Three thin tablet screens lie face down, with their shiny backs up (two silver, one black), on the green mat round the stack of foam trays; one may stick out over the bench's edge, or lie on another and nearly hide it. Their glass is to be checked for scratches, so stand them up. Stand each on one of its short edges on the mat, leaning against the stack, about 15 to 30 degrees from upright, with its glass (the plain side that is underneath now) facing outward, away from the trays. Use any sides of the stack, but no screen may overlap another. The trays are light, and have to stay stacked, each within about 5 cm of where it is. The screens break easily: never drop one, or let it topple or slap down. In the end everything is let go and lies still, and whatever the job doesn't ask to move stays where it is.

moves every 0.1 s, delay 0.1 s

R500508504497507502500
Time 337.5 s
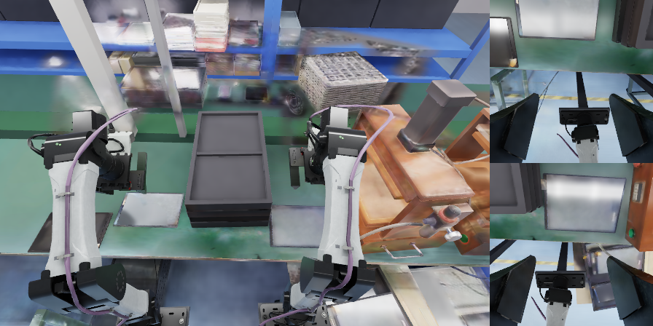C549 R548641351500590543600501499087 L420643349497591541600502504087

R500515508494514505500
R500523512491521507500
R500527514490524508500
R500527514490526508500
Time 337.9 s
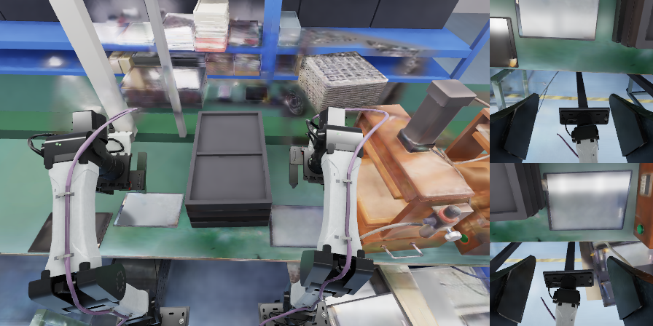C549 R547647353500593536599506485087 L420643349497591541600502504087

R500525513491527507500
R499525512491528507500
R499526512491529506500
R499527512491529506500
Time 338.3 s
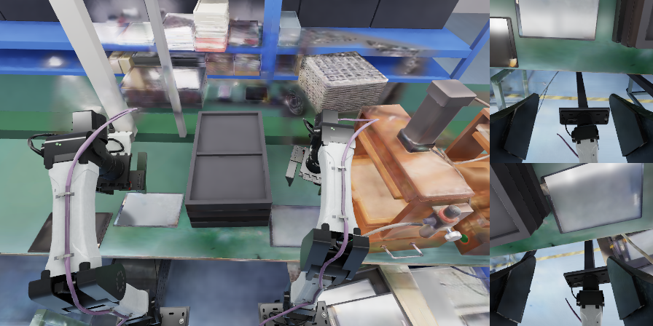C549 R547654357500596528593510464087 L420643349497591541600502504087

R499527512490529506500
R498528511490529506500
R498528511490529506500
R498528510490529506500
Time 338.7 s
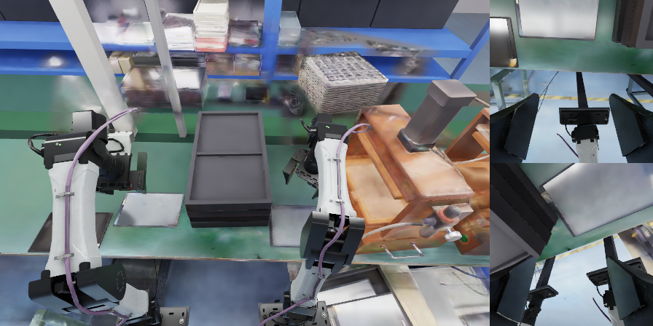C549 R545662362499598518580512441087 L420643349497591541600502504087

R498528510489529506500
R498529509489529506500
R499530508488529506500
R498530508489529507500
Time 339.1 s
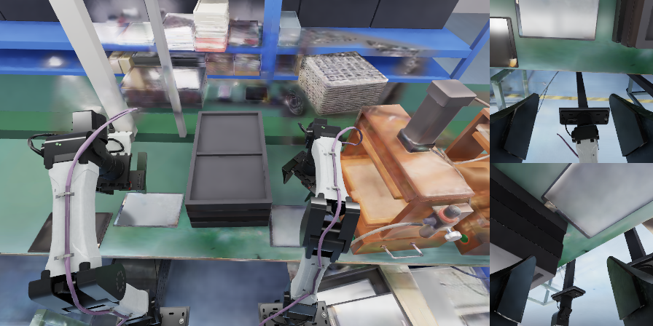C549 R544670366497599510562509422087 L420643349497591541600502504087

R498530508488529507500
R495531508488529508500
R491532508488529509500
R487533507488529510500
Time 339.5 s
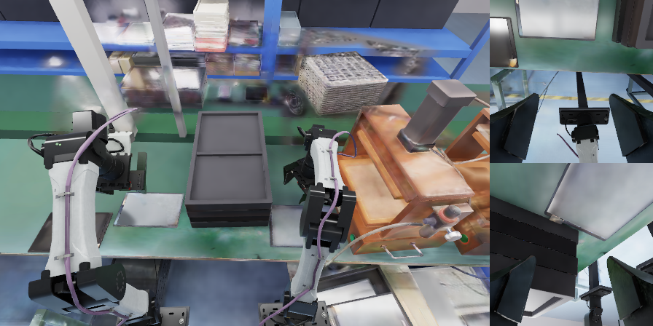C549 R543680370495600502540504409087 L420643349497591541600502504087

R485534507487529511500
R483537507486528512500
R482536506486525512500
R484531503487520511500
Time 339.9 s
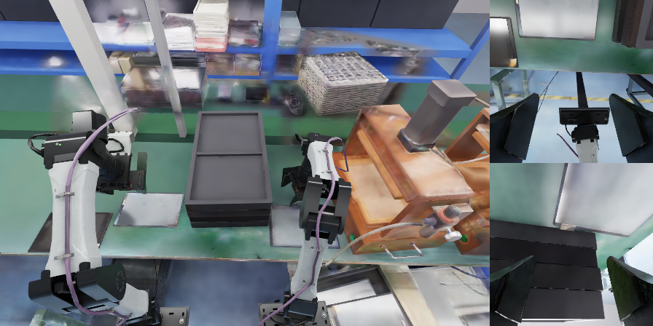C549 R539692375485599493514496401087 L420643349497591541600502504087

R485525500489516510500
R487520498490513509500
R488518496490511508500
R490516495491509507500
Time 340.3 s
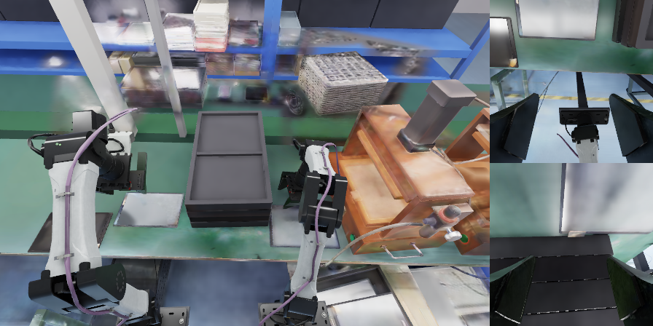C549 R537698377479597490504491400087 L420643349497591541600502504087

R491514493491508507500
R491512493491507507500
R492511493491506506500
R492512492491506506500
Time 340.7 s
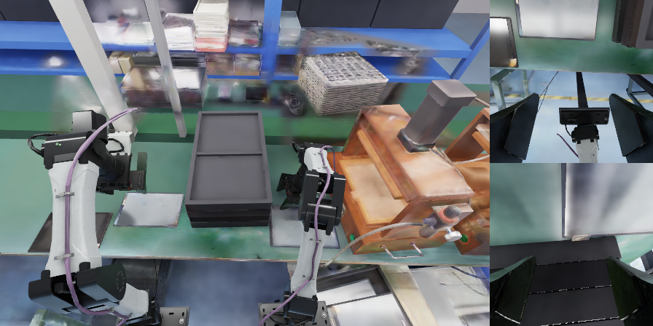C549 R535702378475596489500488401087 L420643349497591541600502504087

R493511492491506506500
R493508492492505506500
R494506491493505505500
R495503491493504504500
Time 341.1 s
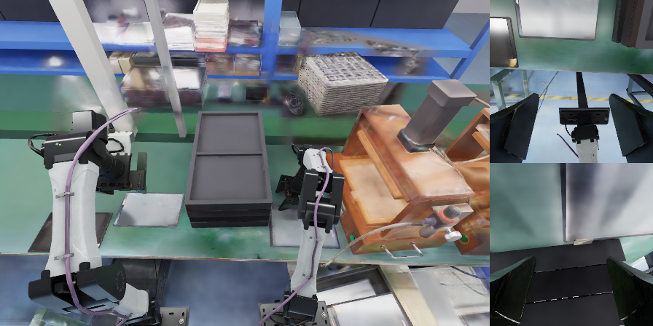C549 R534705378473595487498486401087 L420643349497591541600502504087

R496502490493504504500
R496501490493503504500
R496501490493503504500
R496501490493503503500
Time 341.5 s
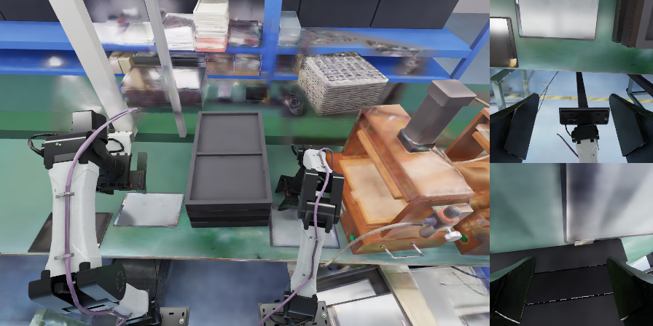C549 R534705379471595487497486401087 L420643349497591541600502504087

R497500490494502503500
R498499491495501502500
R499499493496501501500
R500499495
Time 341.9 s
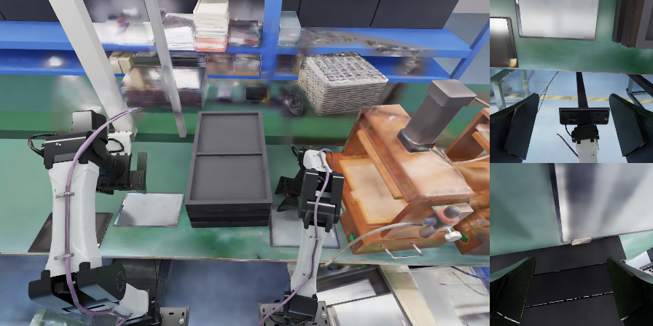C549 R533705377469594484495482402087 L420643349497591541600502504087

R500500497
hold
hold
hold
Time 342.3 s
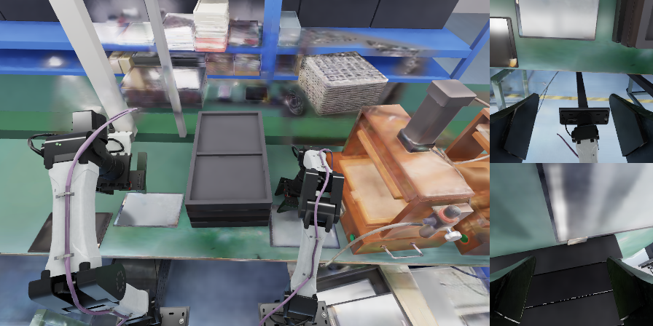C549 R533705376468593482495479402087 L420643349497591541600502504087

hold
R503507498
R505514495
R505520495
R504522501504499499500
R503519507506498499500
R503517509507498499500
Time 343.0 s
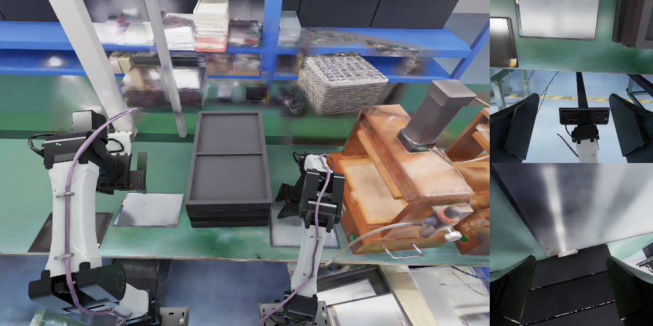C549 R534710372467592478493475404087 L420643349497591541600502504087

R503511508507498499500
R503507505506498499500
R503507499506497497500
R503507493506496496500
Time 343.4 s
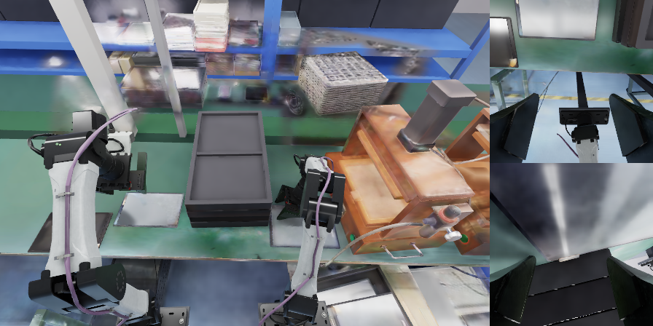C549 R534711372464591480492475403087 L420643349497591541600502504087

R503506486503496495500
R504504481499496495500
R506503478496493495500
R508502475494491494500
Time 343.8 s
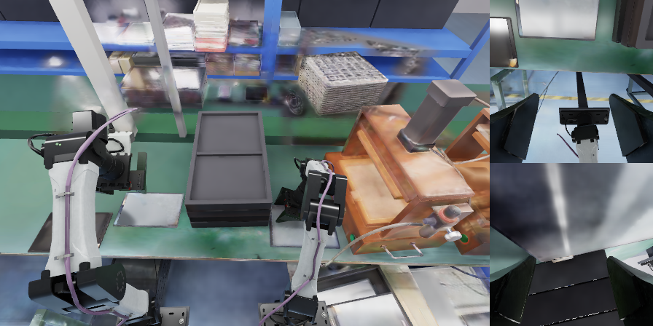C549 R533712369462591481492477403087 L420643349497591541600502504087

R509502469494488494500
R509502463494487493500
R509502458494485493500
R510502457495484493500
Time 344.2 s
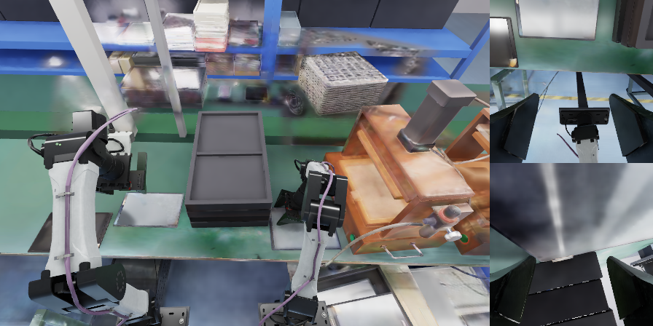C549 R533712365463590479497476403087 L420643349497591541600502504087

R511502459496484493500
R511502461496484492500
R511502470497486492500
R511502473498486492500
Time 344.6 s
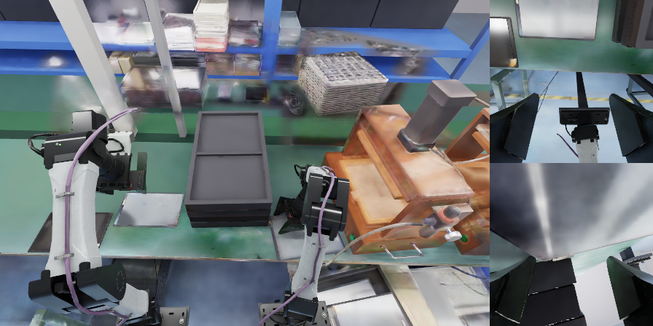C549 R533711357464590474506475403087 L420643349497591541600502504087

R509502474498486493500
R509502473498486492500
R509502477498487492500
R508502479499487493500
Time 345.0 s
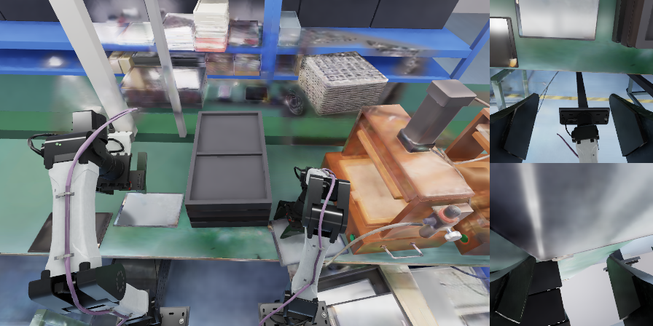C549 R533711353466590472512474404087 L420643349497591541600502504087

R507502480499487493500
R506502479499486493500
R505502479499486493500
R505502482499487493500
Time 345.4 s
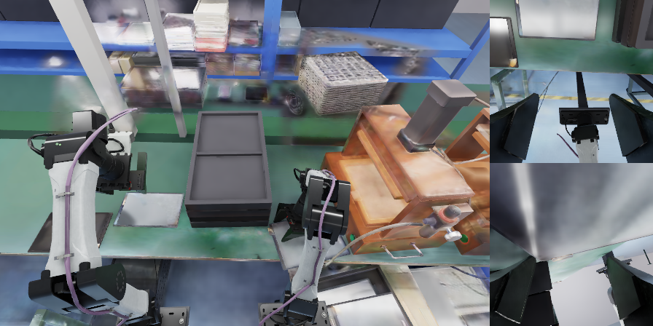C549 R533711350468590470517474405087 L420643349497591541600502504087

R505502485499489493500
R505502488499491493500
R506502488499491493500
R505502488499491493500
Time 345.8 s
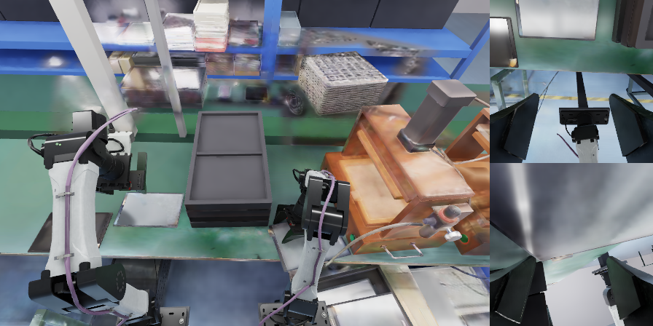C549 R533711349469590469519474405087 L420643349497591541600502504087

R505502488499491493500
R506502490499493493500
R506502492499494494500
R506502493499496495500
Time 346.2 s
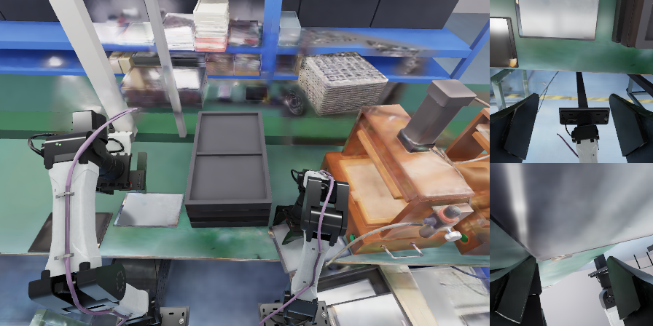C549 R533711347472591468523474406087 L420643349497591541600502504087

R506502495499497496500
R506502496499498496500
R505502497499498497500
R505502497499499497500
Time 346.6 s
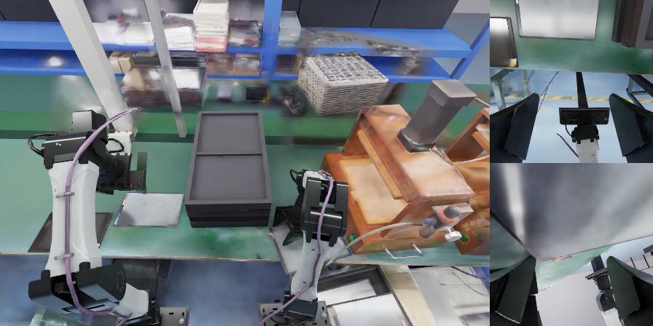C549 R533711346474591468524474407087 L420643349497591541600502504087

R505502497499499497500
R505502497499499497500
R505502498499499497500
R505502497499499497500
R505502497499499497500
R505502498499499497500
R505502498499499497500
R505502498499499497500
R507498508499499497500 L496506511499492502500
R509495519499499497500 L492512522498484504500
R513481522 L489519533497478506500
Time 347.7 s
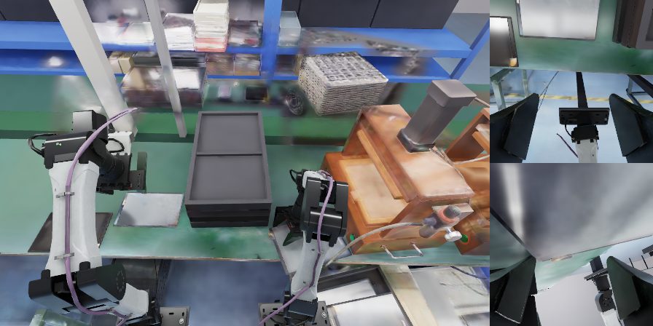C549 R534711346476591466525473407087 L420644350495592540600502507087

R512469524 L486522538498474507500
R512457516506498500500 L485520537500472508500
R511452509509494499500 L485517534502472508500
R510458505510494499500 L488511527503477507500
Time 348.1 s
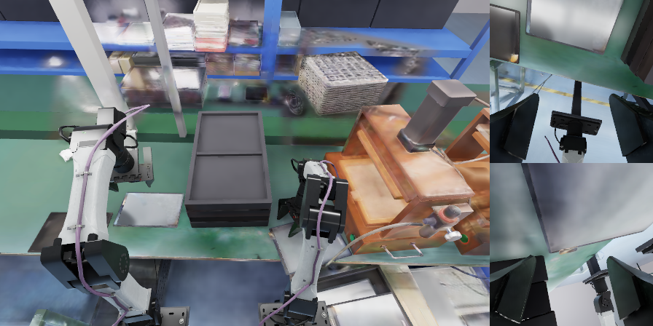C549 R538705351483592465528471409087 L417652360482593531596510527087

R513450509515491498500 L487513528504477508500
R516446512518488498500 L487514530504475509500
R512456512516491499500 L490510525504480507500
R512456511516489499500 L489514527504479508500
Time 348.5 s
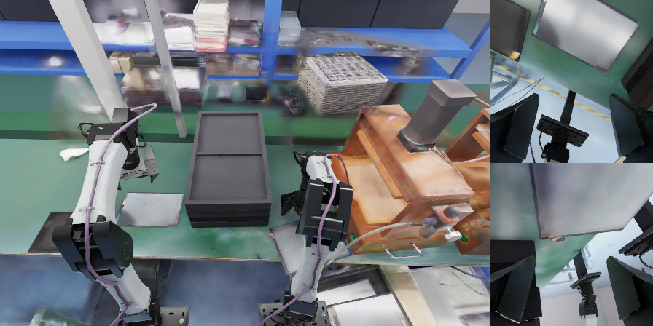C549 R542695351492596472538477410087 L414659367470592525588516545087

R512456510517486499500 L488515528505476509500
R512451513519483499500 L487521532506473511500
R512447514521481498500 L487526533506472512500
R509447513522480498500 L486529531506472513500
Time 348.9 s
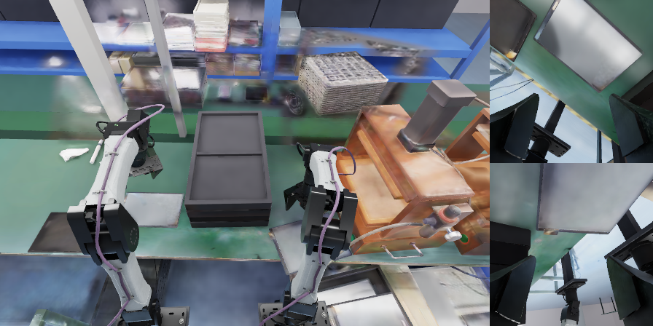C549 R546686351499598481551484415087 L411667375459589518575522562087

R506449512521479498500 L485527530507471513500
R503461510517485500500 L487515522507479511500
R501462512517484500500 L487517520508479511500
R500460512518483500500 L487520519508478512500
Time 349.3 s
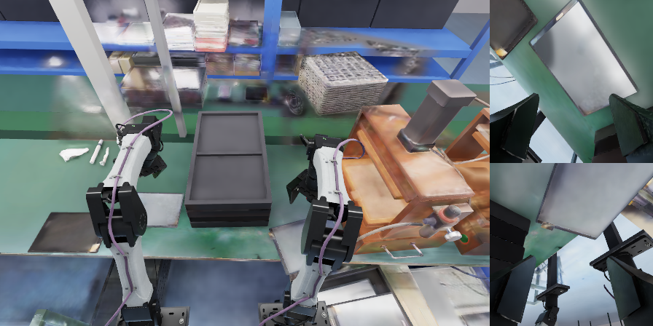C549 R549675351506600493565491424087 L408678382447585509556527578087

R499464513517486501500 L489516517506482511500
R498459514519484500500 L489524517505481511500
R498457514520482499500 L488526516506480512500
R497461514518485500500 L489519512506483511500
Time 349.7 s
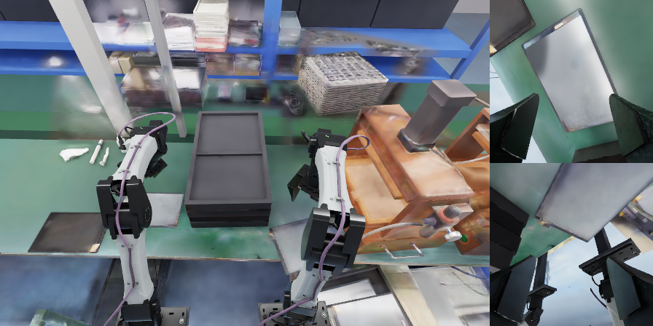C549 R550669351508600502575495434087 L405686388440580503540526588087

R497459514520484500500 L489525510505482512500
R497457513521483499500 L488527510506481513500
R496461513519485500500 L490523509505484512500
R496457514521484500500 L490529504504483513500
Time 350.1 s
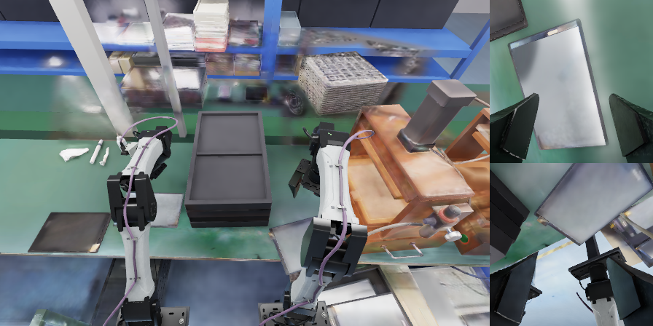C549 R551662351510599511584498446087 L402695392434575497522523595087

R495455514521482500500 L491530501504482514500
R494459514520484500500 L492524500504484513500
R493455514522482500500 L494514496501489510500
R492453514523479500500 L495502493499494508500
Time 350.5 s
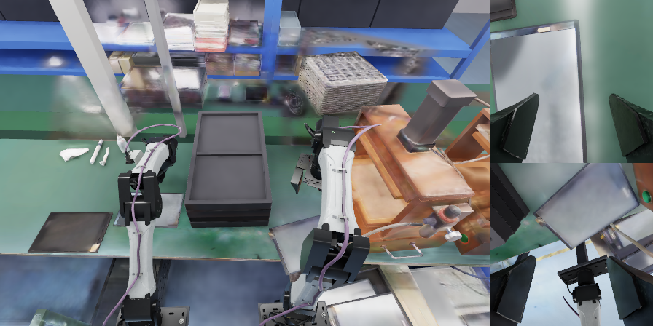C549 R553655352512597521591498458087 L401706394429570490505519598087

R491458514521483501500 L496493494498497506500
R490457514522482501500 L497493494497499506500
R489459513521483502500 L497494493496500505500
R489458514521482502500 L498496493495500505500
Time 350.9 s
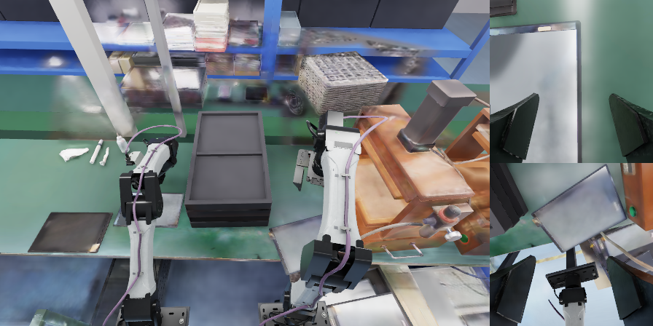C549 R553649352513594530596496471087 L400706395428568489501516599087

R489463514520486503500 L498497493495500504500
R489464514519487503500 L499499494496500502500
R489466513518489503500 L499501494496500501500
R490465514519489503500 L499502497
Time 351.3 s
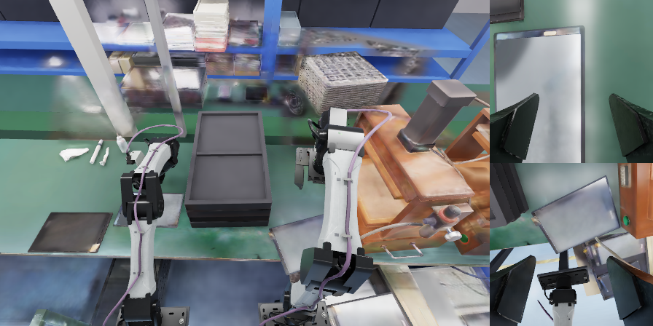C549 R553645352511593536598496482087 L400705393426566488500519598087

R489465513519489503500 L500502499
R489465513519489503500
R489463513520489503500
R489465513519490504500
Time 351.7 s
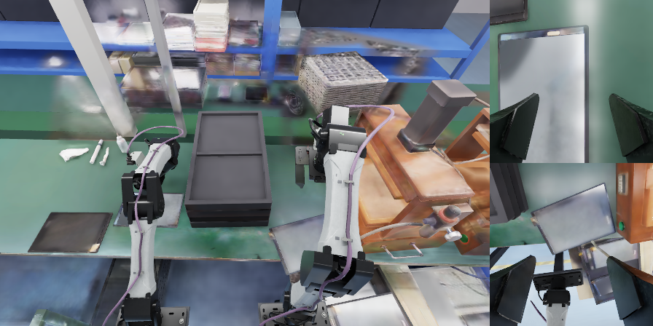C549 R553642352510591540599494489087 L399706393425565486500521598087

R490468513518492504500
R490470513517494505500
R490472513516495505500
R490472513516495505500
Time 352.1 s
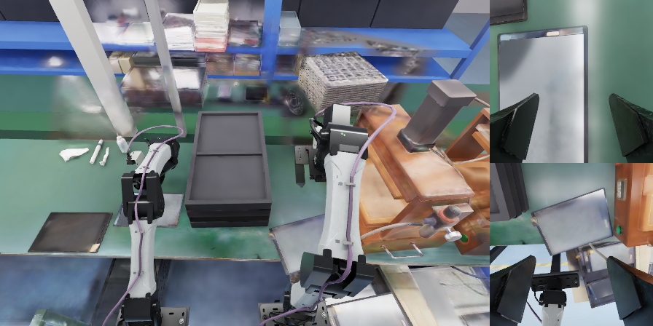C549 R553641352509590542600494493087 L399705393425565486500521598087

R489473513516495505500
R491476512514496504500
R493483511511497504500
R496490511508498503500
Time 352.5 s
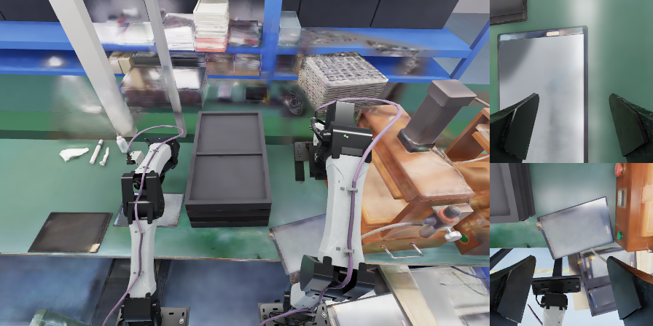C549 R551636352505587550600497495087 L399705393425565486500521598087

R498497510504499502500
R500500506
R501501503
R501502502
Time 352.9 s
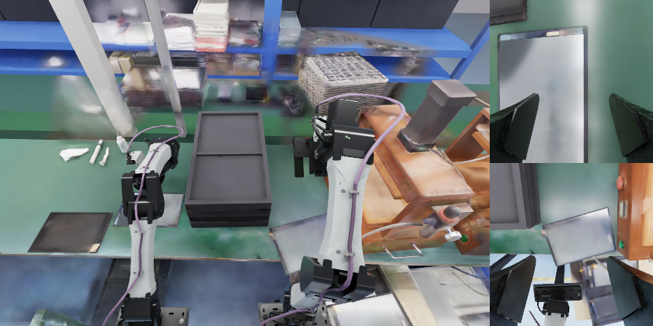C549 R550634355502584555600499497087 L399705393425565486500521598087

R501503501
R501503500
R501503500
R501503500
R501503500
R501503500
R501503500
R501503500
R501503500 L500508499
R501503500 L500516498
R501502500 L500523497
R501502500 L500526496
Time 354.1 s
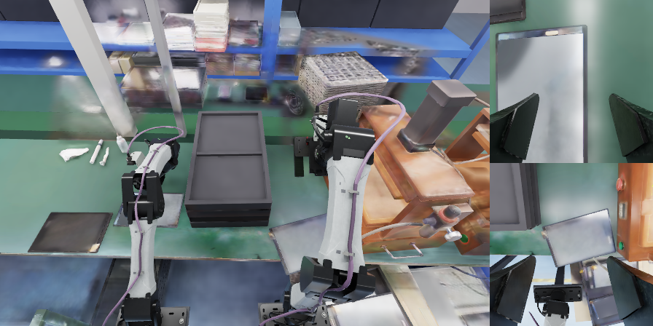C549 R550634355502583555600499497087 L399707393425565486500521598087

R501502500 L500520499
L500514500
L500508496
L500507490
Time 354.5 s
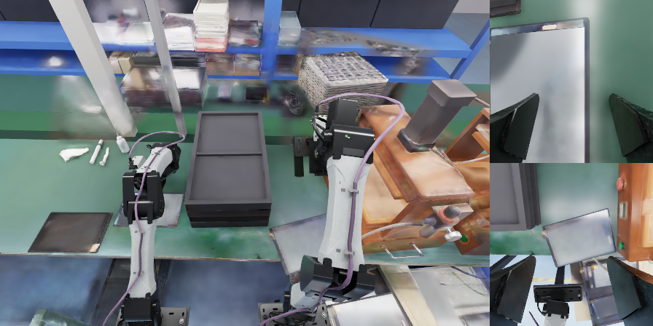C549 R550634355502584555600499497087 L399711392425565486500521598087

L500507483
L500506477
L500504471493500498500
L500503469490500498500
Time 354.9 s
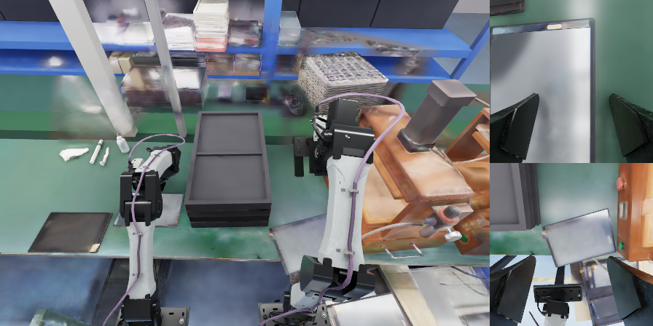C549 R550634355502584555600499497087 L399711389424564488499518598087

L501503465489500497500
L502503458488499497500
L503503454489498497500
L503503453491497496500
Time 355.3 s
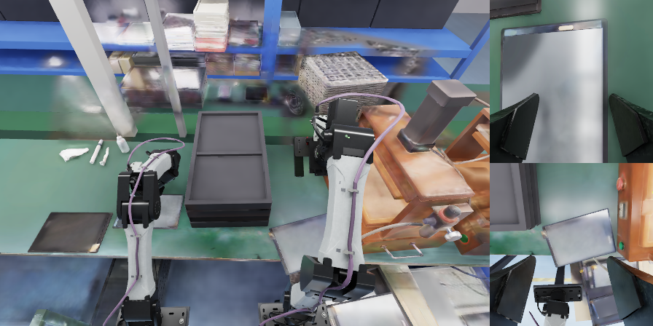C549 R550634355502584555600499497087 L399711383423562485498521598087

L504504452492496496500
L505504452493496495500
L505504454494496495500
L506504454495496495500
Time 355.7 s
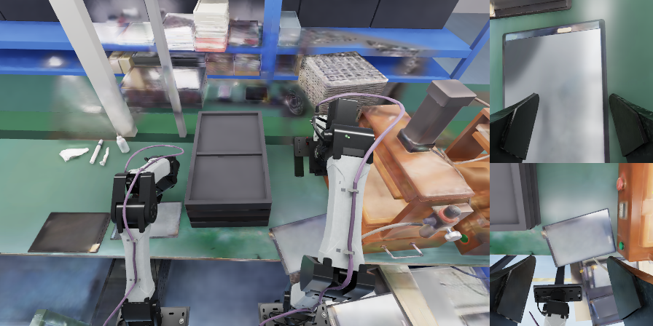C549 R550634355502584555600499497087 L399711373423561482496524597087

L506504455496495495500
L506504455496495495500
L507504456496495495500
L507504456496495495500
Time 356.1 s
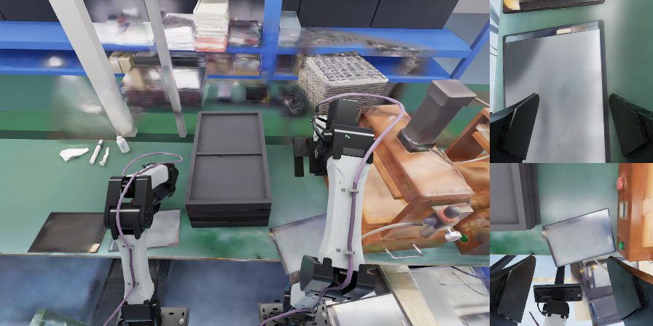C549 R550634355502584555600499497087 L400711363424561479492524597087

L507504457496494496500
L508503459496494496500
L507503462496495495500
L507503464495495495500
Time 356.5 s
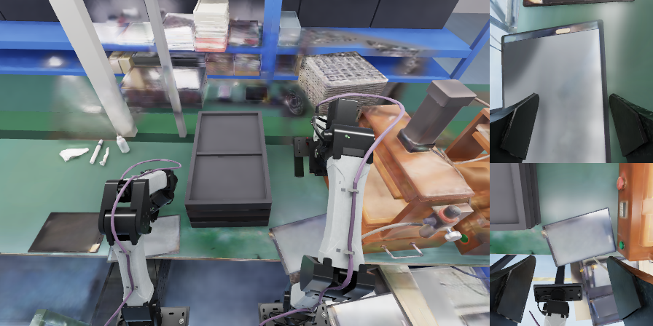C549 R550634355502584554600499497087 L401711354425562476488523597087

L506502470495496495500
L506502476495498495500
L506502478494498495500
L505502479494498495500
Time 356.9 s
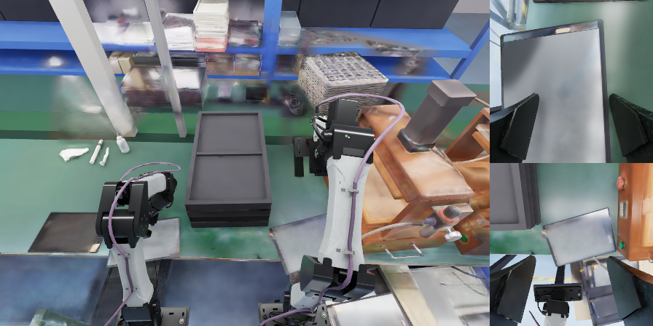C549 R550634355502584554600499497087 L401711352426562475486522597087

L505502479494498495500
L505502479494499495500
L505501483494499496500
L503501490494500497500
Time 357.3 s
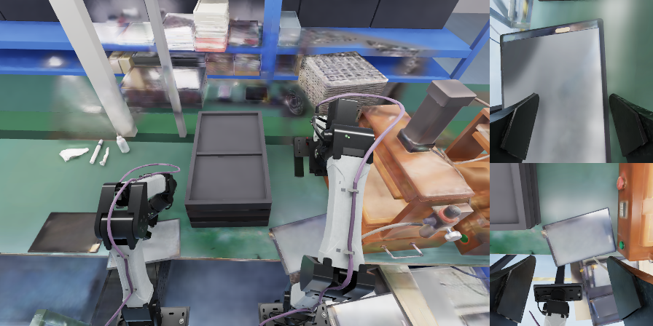C549 R550634355502584554600499497087 L401711350427563474486523596087

L501497505495500498500
L499494516495500498500
L498480519496500498500
L495468519499500499500
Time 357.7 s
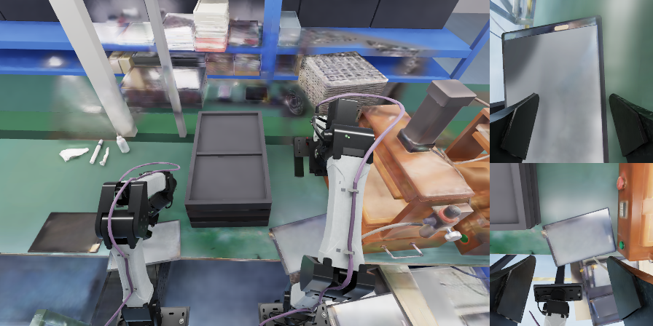C549 R550634355502584554600499497087 L403710351429565472486527595087

L491465508504501493495
L488467500508502487495
L483468493513503483492
L482471493517504481495
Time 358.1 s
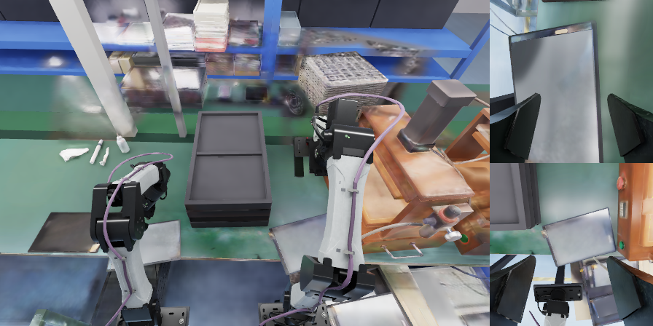C549 R550634355502584554600499497087 L401702351437572471488527595082

L481479494519506481493
L480485495520508481495
L478489494522509482492
L476489495524510483494
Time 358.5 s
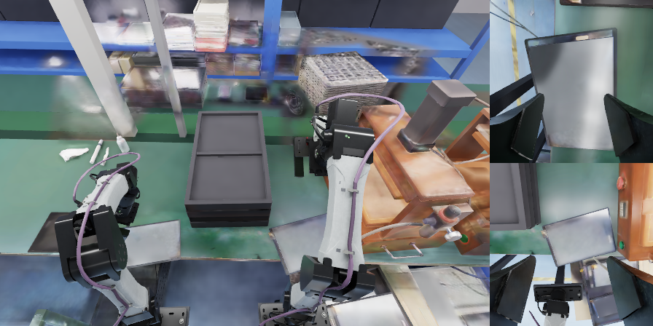C549 R550634355502584554600499497087 L396695341455588481492517598073

L476490494526511484492
L475491494528512486495
L476493493529513488492
L476493492530513490494
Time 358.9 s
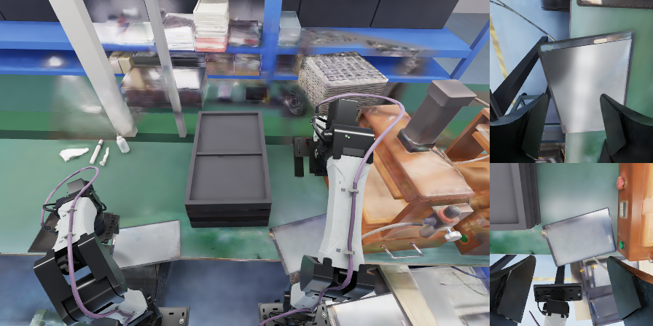C549 R550634355502584554600499497087 L391695330477597498495501600063

L477495491532514493491
L478496489533514495494
L480498489534514497491
L480499489534513500494
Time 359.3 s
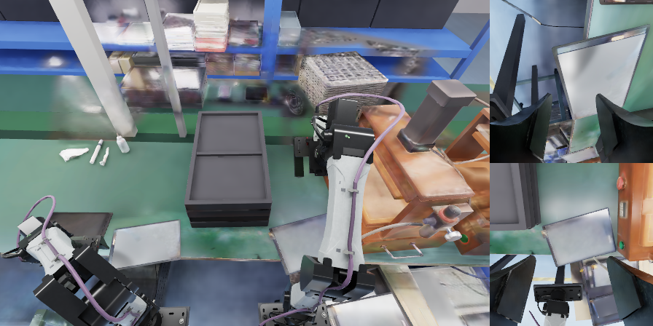C549 R550634355502584554600499497087 L388697319496597522495478597053

L482502490534512502493
L483506489534511503500
L486510490533510503500
L487512490533509505500
